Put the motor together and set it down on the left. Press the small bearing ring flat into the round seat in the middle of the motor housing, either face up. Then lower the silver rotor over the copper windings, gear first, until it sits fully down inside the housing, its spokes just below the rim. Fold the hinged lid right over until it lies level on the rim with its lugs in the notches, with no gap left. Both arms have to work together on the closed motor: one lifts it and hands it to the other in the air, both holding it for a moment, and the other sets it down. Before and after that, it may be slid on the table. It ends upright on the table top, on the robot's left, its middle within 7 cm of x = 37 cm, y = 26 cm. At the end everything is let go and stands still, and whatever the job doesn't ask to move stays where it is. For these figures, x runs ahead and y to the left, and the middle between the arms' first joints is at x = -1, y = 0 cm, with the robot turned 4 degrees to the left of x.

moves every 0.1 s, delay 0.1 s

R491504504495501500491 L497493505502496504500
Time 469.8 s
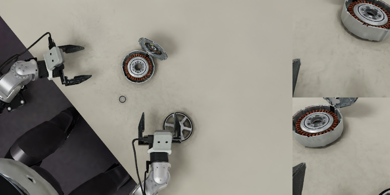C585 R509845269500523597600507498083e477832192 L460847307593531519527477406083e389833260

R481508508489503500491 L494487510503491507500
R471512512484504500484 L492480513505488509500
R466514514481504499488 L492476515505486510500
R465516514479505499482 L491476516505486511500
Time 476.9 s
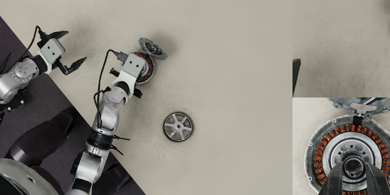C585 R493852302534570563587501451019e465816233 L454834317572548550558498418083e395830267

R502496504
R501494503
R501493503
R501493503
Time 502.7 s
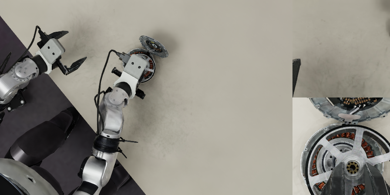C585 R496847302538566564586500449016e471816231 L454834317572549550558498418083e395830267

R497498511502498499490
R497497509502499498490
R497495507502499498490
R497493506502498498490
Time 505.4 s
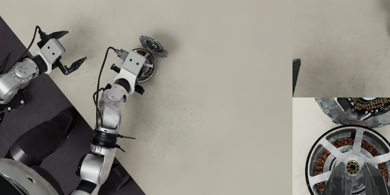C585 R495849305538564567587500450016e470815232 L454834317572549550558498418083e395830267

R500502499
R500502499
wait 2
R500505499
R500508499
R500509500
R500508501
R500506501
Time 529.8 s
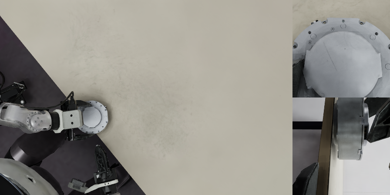C585 R467858247476502597500400502061e477824171 L462853267576564505508497400077e383823270

L491468511514504492500
R494500507 L494472514518506489500
R488500515 L497475515520507488500
R483500522 L497478515520508487500
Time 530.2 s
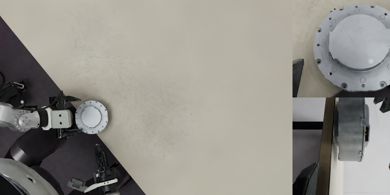C585 R466859248476502597500400502061e477825172 L456848270577563510504512401078e377818272

R480500524 L497479514521509487500
R480500524 L498478513520509487495
R482500521 L500478511519509488495
R486500516 L502481509515507490500
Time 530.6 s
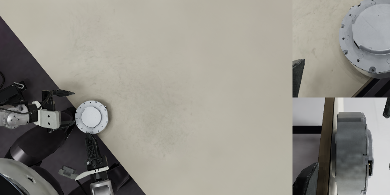C585 R460859257476502597500400502061e474829176 L452846275582554515496532405075e369811270

R489500513500500499495 L501483509514506491500
R490501511500500500495 L500484508514506491500
R491501510 L499485508513506492500
R493501507 L502485505510505492500
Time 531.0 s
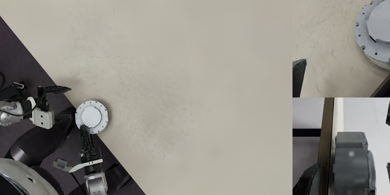C585 R456859262476501597500400502056e472832179 L449843278586548518493546412073e365807269

R495500504 L502485505510505493500
R497499502 L501486505510505493500
R498499501 L500486506511505493500
R498499501 L500486506511505493500
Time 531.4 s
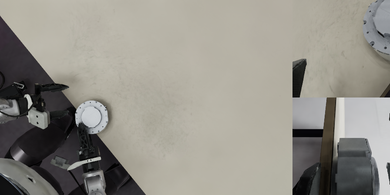C585 R455859263476502597500400502056e472833180 L448842279588543518490555417073e364804269

R498498501 L501486505509504494500
R498498501 L503487503506503495500
R498498501 L505488501503502495500
R498499500 L505489501503502495500
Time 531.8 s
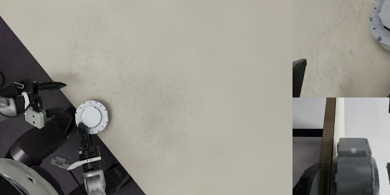C585 R455859263476502597500400502056e472833180 L447841281590540518489560421073e363802269

L505490501502502496500
L505490500502501496500
L504492500502501497500
L503494499
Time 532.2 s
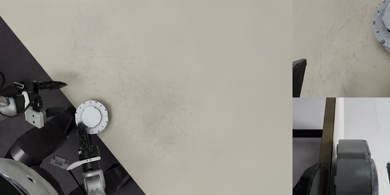C585 R455859263476502597500400502056e472833180 L447840281591538518490561422073e363802269

L502496499
L501497499
L501498500
hold
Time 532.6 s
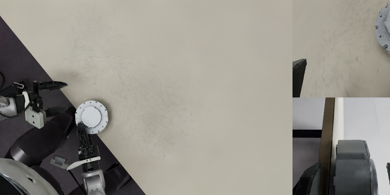C585 R455859263476502597500400502056e472833180 L448839281591536518490562422073e363802269

hold
hold
hold
R500500500500500500460
R500500501500500500460
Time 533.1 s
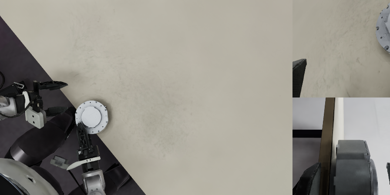C585 R455859263476502597500400502049e472833180 L448839281591536518491563423073e363802269

R500500500500500500460
R501499500500500500473
R501499500500500500473
R500499500500500500473
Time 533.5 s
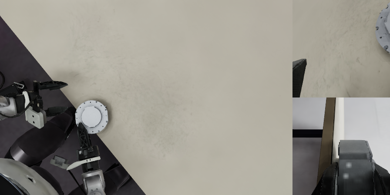C585 R455859263476502597500400502028e472833180 L448839281591536518491563423073e363802269

R501490501 L501500499507503498500
R502480501 L503499498514505496500
R504468503501499500490 L503500498519507495494
R506456507504498501490 L503500497520507495494
R511455512505492502490 L503500497520508495495
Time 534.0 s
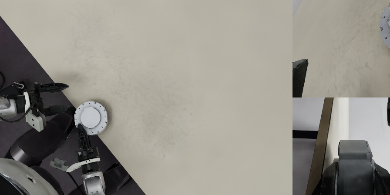C585 R455855262474507596498400507028e474830178 L449838280594529518490575434070e364804268

R515460514505488502490 L503500497519508495500
R512472512504490502490 L501501498513506497500
R512479510503490503490 L501502497512505497500
R514483510503489503490 L502501497512505496500
